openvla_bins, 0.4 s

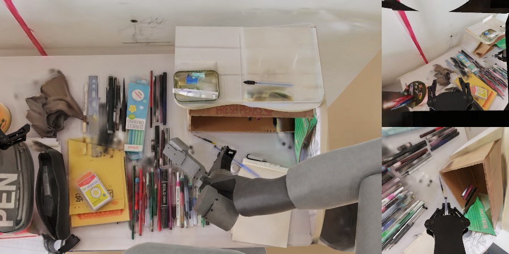R 77 64 1143, 10 -36 93, 48 -80 -36, 7. L -379 -15 993, 43 -50 75, 86 47 -18, 72. Camera 1159, 0 -27 -96

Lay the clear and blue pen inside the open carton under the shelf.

127 98 142 153 132 76 0 128 128 128 128 128 128 255
